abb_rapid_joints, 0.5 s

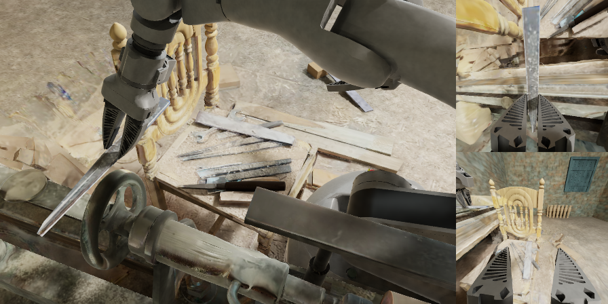R joints -127 4 9 -163 6 -16 5, 338 -274 287, 93 -3 -36, -3 -100 1, 119. L joints -67 6 142 -57 -39 27 -62, 716 206 352, 31 29 -91, -95 19 -26, 27. Camera 316 634 981, 22 -60 -77, -94 -34 0
T_ROB_R: MoveAbsJ [-127.5,4.0,9.2,-162.5,5.8,-16.2,5.3], vmax, fine, tool0;
T_ROB_R: g_MoveTo 119.2;
T_ROB_L: MoveAbsJ [-67.3,6.1,142.2,-57.4,-39.4,27.4,-62.2], vmax, fine, tool0;
T_ROB_L: g_MoveTo 27.3;

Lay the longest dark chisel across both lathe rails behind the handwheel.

T_ROB_L: MoveAbsJ [-59.7,12.4,149.5,-47.1,-39.3,19.6,-54.5], vmax, fine, tool0;
T_ROB_L: g_MoveTo 0.0;
